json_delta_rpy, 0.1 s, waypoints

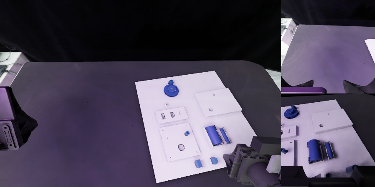R 255 -287 27, 75 -11 -65, -14 -99 0, 35. L 332 256 214, 74 2 -68, 1 -100 -2, 73. Camera 215 6 491, 55 -5 -84, -8 -100 1

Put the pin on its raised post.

{"right": {"position": {"x": 1.4, "y": -4.3, "z": -3.3}, "rotation": {"roll": -0.1, "pitch": -0.6, "yaw": -1.0}}, "left": {"position": {"x": -0.1, "y": 0.4, "z": -0.4}, "rotation": {"roll": 0.1, "pitch": 0.1, "yaw": 0.1}}}
